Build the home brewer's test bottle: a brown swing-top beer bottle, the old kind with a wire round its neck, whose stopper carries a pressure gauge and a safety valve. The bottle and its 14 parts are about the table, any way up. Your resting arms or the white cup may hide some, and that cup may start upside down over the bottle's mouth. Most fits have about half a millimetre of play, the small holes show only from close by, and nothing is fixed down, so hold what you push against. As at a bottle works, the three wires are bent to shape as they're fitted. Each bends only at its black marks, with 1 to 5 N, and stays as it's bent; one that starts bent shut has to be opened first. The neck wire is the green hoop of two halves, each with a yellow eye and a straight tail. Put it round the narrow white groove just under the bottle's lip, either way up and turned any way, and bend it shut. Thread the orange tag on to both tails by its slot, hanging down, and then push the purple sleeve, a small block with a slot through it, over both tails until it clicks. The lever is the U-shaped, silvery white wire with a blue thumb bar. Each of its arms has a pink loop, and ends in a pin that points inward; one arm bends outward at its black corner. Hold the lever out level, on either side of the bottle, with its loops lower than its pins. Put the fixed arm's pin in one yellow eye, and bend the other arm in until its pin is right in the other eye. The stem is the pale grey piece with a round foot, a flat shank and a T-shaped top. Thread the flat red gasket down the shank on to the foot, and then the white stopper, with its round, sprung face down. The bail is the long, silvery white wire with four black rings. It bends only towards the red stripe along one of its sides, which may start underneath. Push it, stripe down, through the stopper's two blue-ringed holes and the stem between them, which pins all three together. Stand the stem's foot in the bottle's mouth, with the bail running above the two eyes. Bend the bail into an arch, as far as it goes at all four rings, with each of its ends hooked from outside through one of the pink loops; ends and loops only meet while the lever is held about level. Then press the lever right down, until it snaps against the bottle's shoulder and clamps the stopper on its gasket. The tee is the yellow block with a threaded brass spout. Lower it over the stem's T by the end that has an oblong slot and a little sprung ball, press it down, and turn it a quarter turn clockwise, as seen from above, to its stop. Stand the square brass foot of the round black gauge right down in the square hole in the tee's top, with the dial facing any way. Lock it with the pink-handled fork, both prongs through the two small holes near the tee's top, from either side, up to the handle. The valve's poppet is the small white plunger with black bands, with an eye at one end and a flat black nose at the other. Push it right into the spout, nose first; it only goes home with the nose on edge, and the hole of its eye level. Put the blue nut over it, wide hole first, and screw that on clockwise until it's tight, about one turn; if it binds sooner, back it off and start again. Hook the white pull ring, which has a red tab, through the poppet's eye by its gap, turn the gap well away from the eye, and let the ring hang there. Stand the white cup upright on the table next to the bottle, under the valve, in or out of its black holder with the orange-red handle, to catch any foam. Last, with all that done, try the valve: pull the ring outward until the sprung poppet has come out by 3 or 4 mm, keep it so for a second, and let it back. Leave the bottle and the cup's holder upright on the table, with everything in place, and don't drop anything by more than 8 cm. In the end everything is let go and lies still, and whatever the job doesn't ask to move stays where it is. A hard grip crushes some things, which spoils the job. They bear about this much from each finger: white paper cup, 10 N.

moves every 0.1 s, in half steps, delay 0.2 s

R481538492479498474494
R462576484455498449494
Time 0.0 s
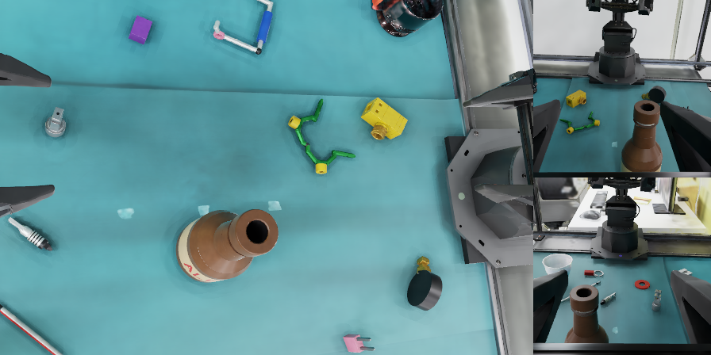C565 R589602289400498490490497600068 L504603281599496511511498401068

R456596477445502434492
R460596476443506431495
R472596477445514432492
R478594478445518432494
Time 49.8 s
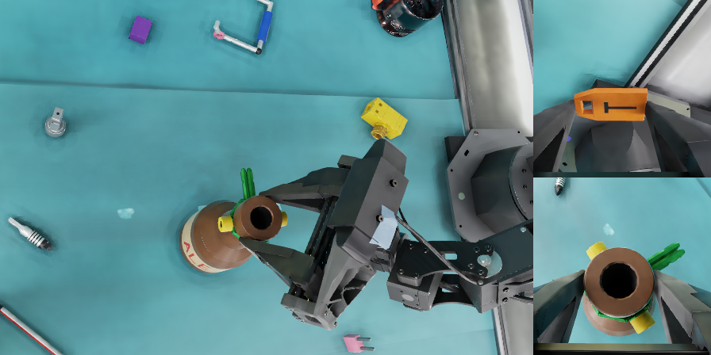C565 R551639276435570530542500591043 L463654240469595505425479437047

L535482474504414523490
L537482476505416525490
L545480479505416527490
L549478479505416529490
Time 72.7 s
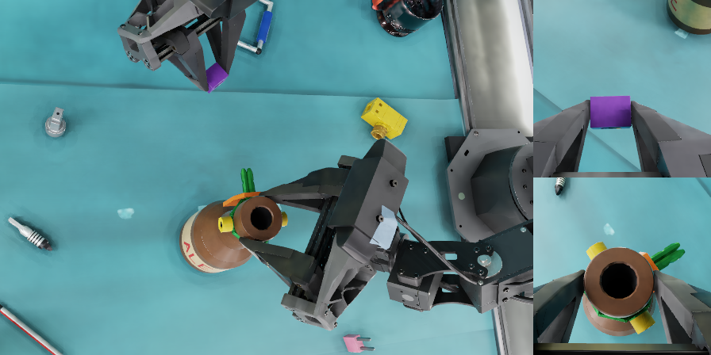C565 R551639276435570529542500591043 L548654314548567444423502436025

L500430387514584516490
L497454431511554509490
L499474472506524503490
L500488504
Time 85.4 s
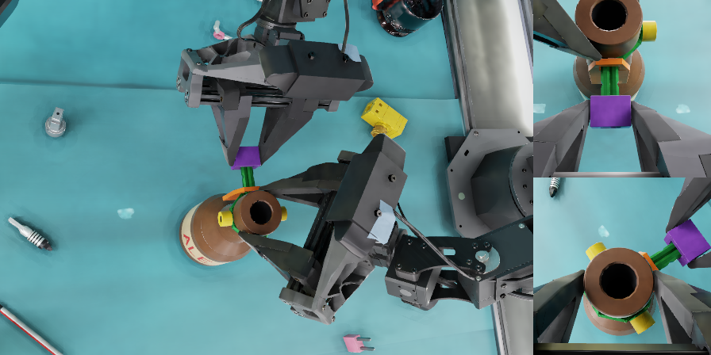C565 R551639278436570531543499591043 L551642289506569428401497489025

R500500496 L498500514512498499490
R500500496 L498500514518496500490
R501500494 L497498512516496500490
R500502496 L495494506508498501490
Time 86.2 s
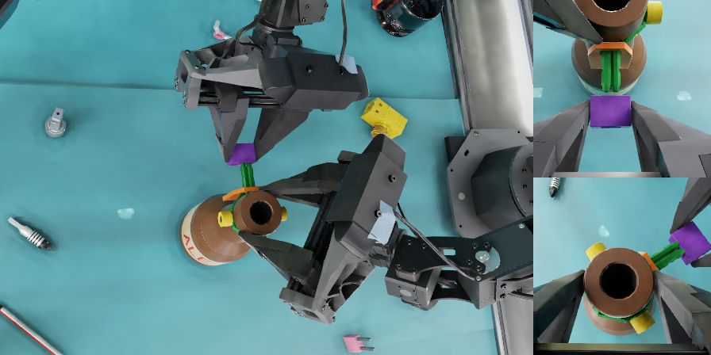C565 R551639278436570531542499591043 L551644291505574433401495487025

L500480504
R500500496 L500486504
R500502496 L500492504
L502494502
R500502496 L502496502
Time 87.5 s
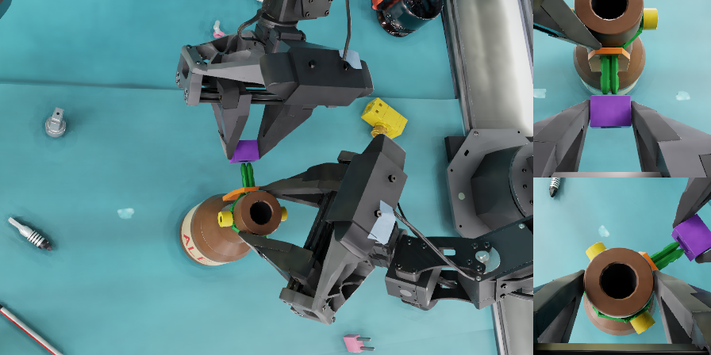C565 R551639278436570531542499591043 L550642291506575434401497487025

R500500496 L499502506488498499490
R500500496 L498508502492500501490
L500512500
R500500496 L500512500
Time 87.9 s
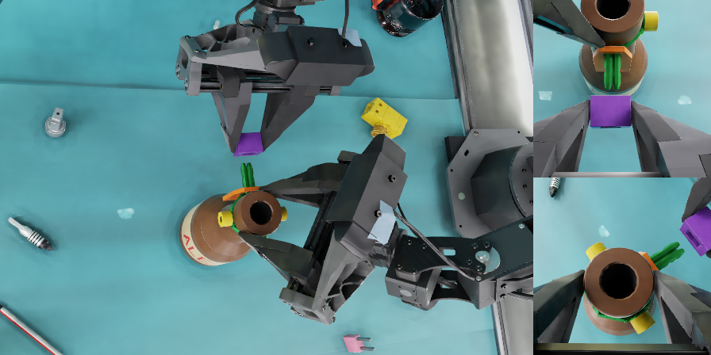C565 R551639278436570531542499591043 L551639292509571430401499485025

L502514500
R500500496 L500516502
L500514500
R500500496 L500508502
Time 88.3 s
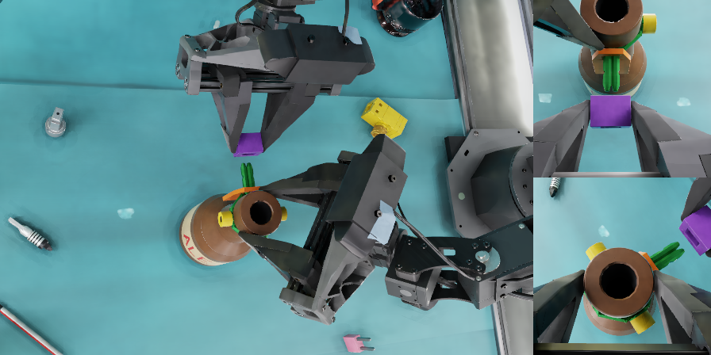C565 R551639278436570531542499591043 L551640292509570430401499486025

R500500496 L500506502
R500502496 L500504500
hold
R500500496
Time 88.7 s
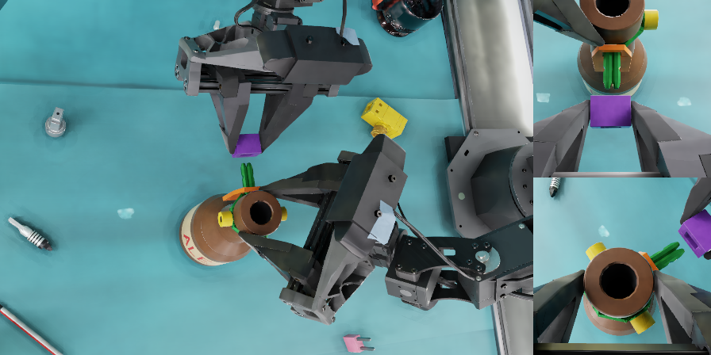C565 R551639278436570531542499591043 L551641292509570429401498486025

R500500496
R500500496 L500502498
hold
L500500496
R500502496 L499502494
L499502492
L499502490
R500500496 L497502488
L497502488500502502490
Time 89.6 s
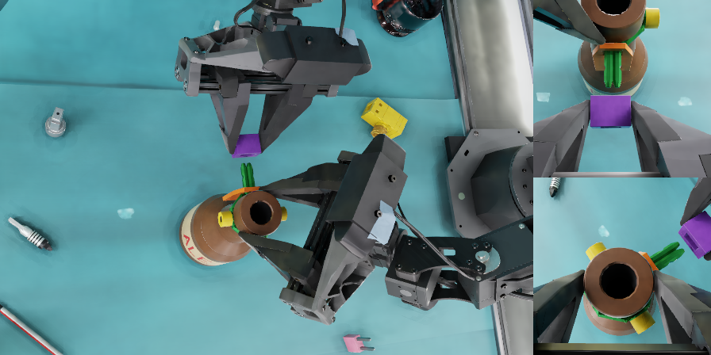C565 R551639278436570531542499591043 L551641293509570429401498486025

L497500490
R500502496 L497500490
R500502496 L499500490
L499500490
R500500496 L499500490
L499500490
R500502496 L499500494
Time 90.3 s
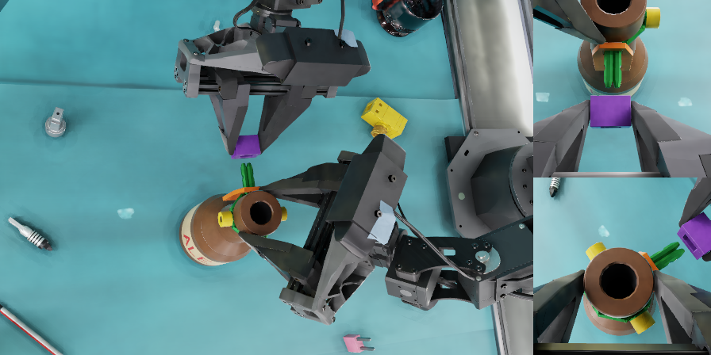C565 R551639278436570531542499591043 L551641292509570429401498485025

L498498496
R500500496
R500500496
R500502496
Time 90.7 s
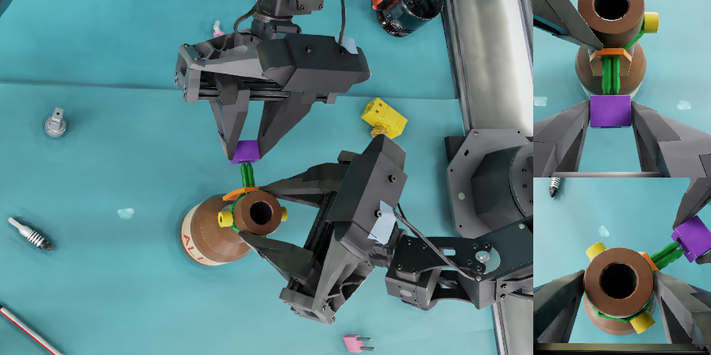C565 R551639278436570531542499591043 L551642291508570429401497486025

hold
R500500496
R500500496
R500502496 L500496500
L500496498
L500496496
R500502496 L500496496
L500496496
R500500496 L500496496
R500502496 L500496496
L500496496
L500496496
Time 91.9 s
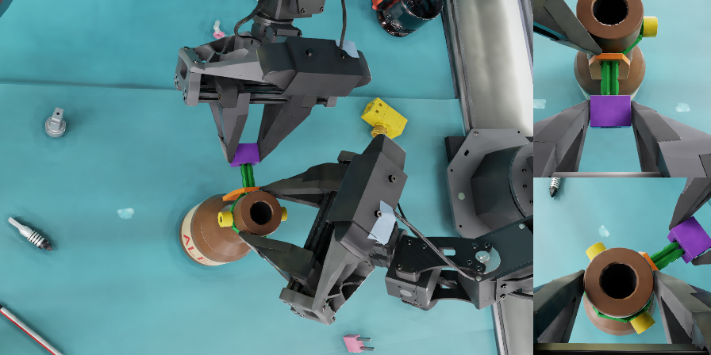C565 R551639278436570531542499591043 L551642290507570429401497486025

R500500496 L500496498
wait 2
R500502496
hold
R500500496
R500500496
R500500496
R500502496
R500502496
R500502496
hold
R500502496
R500500496 L501502494
R500500496 L503500490502500500490
R500502496 L503500488
L503500486504500502490
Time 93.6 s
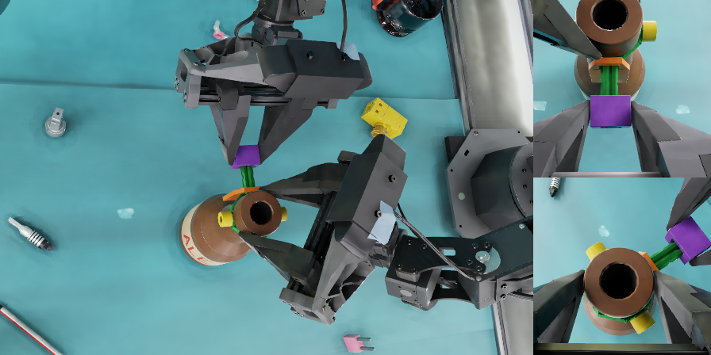C565 R551639278436570531542500591043 L551641290508570429401497486025

L502500486506500503490
L501500488506502501490
L503500488
L503500486506500501490
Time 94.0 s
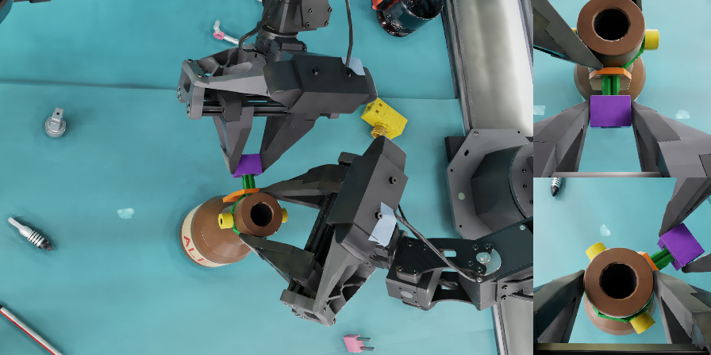C565 R551639277436570530542500591043 L551641287507572430401496486025

L504500484
L504502482506502501490
L503502486
L503500492
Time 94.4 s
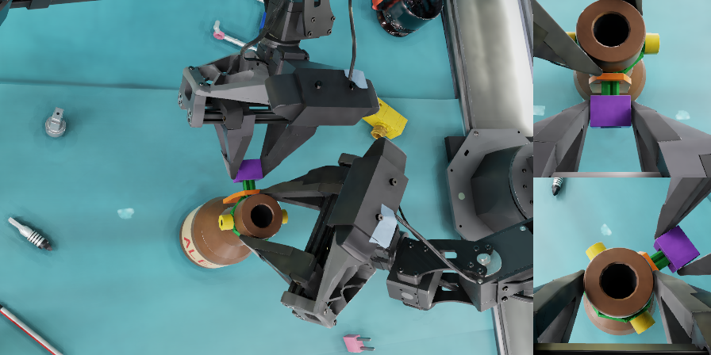C565 R551639277435570530542500591043 L551641286507574433401496486025

L503500494
L503500494
L503500494
L503500494
L503500494
L502500496
L502500496
L502500496
L502500496
L500500496
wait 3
L502500496
R500500504 L501500494
R500500504 L501500492
R499500506 L503500492
R497500510 L500500496
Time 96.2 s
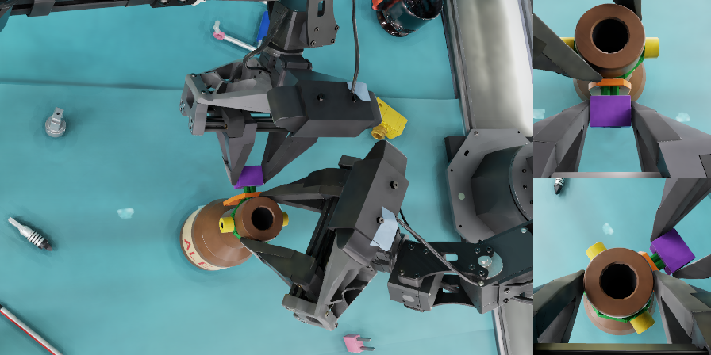C565 R551639276435570530541500591043 L552641284506575434401496486025

R497502510 L500500498
R497502510
R497500512
R497500512
R497502510
R497498512
R497500512
R497502512
R497502512
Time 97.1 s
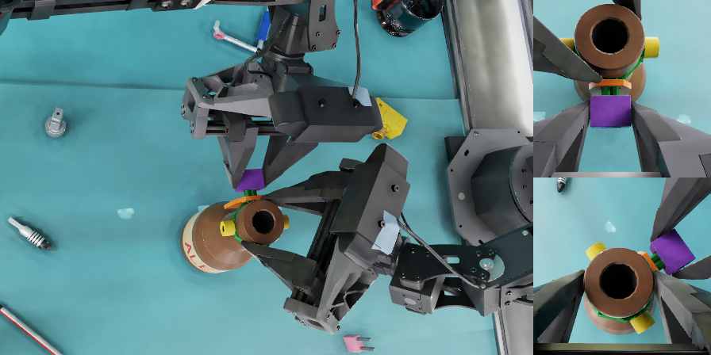C565 R552639276435570529541500591043 L552641284506575434401496486025

R497500512
R497500512
R497502512
R497500512
R497502512
R497500512
R497502512
R497502512 L500500500
R497502512 L500500498
R497502512 L500500496
R497502512 L500500496
R497502512 L501500494
R497502512 L501500492
R497502512 L501500494
R497502512 L501500494
R497502512 L501500494
R497500514
R497502512
R497502514
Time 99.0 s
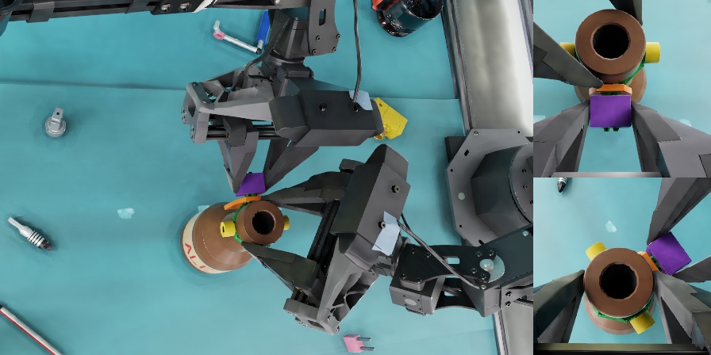C565 R552639275435570529541500591043 L552641283507574434401496486025

R497502514
R497502514
R497502514
R497500514
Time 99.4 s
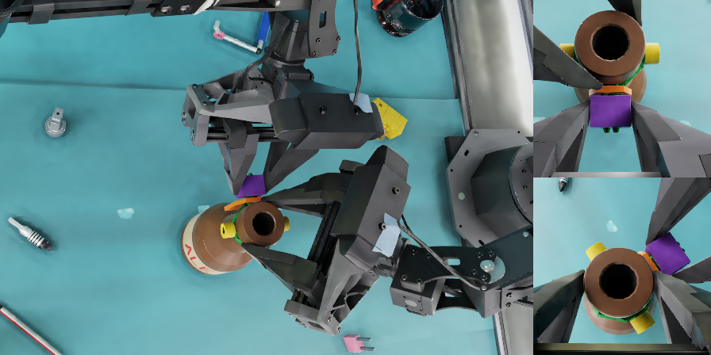C565 R552639275435570529540500591043 L552641282506574434401496486025

R497500514
R496502516
R494500515
R494500517
R496500516 L502500504500498500514
R497500514 L500500504500500500509
R497502514 L500500504500500500507
R497500514 L498500514
R497502512 L498502516
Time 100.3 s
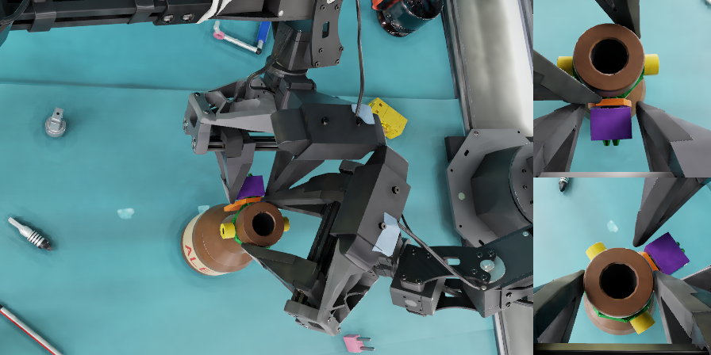C565 R552639275435570529541500591043 L552641280505574433401496488034

R497500512 L500500516
R497500510 L501500512
R499500512 L501502510
R499500508 L501502508
R499498508 L501500508
R499500506 L501500506
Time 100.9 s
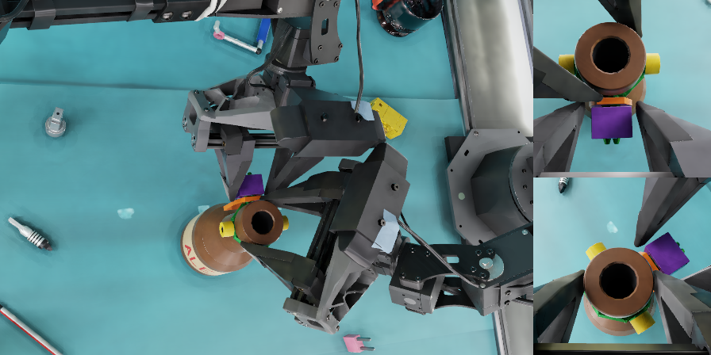C565 R551639275435570529541501591043 L552641281506574433401496487034

R499500506
R499500506
R499500506
R497498506
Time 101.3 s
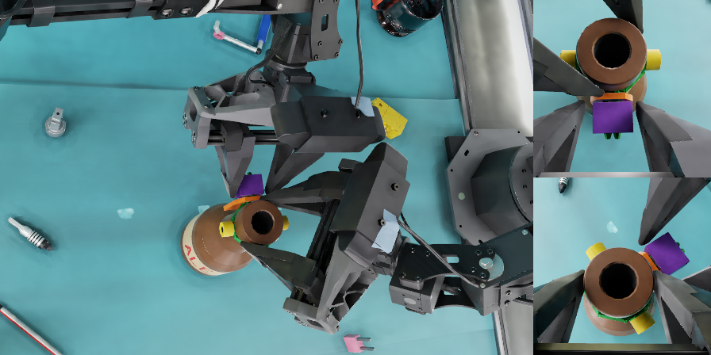C565 R551639275435570529541501591043 L552641282506574434401496487034

R499502506
R499500506
R499500506
R499500506
R499500506500500498514 L498480518
R499500506500500498514 L496458536
R517480496500500500512 L497466532
R536460484 L498486518
R556436480
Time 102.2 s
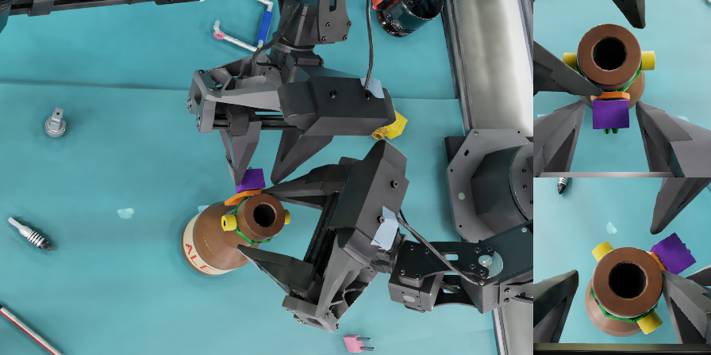C565 R552639276435571529542501591055 L552636285506574434401497487034

R567414479502494504500 L501504494
R571404494502494504500 L501504494
R574406508 L501506494
R565422533504500500500 L501504494
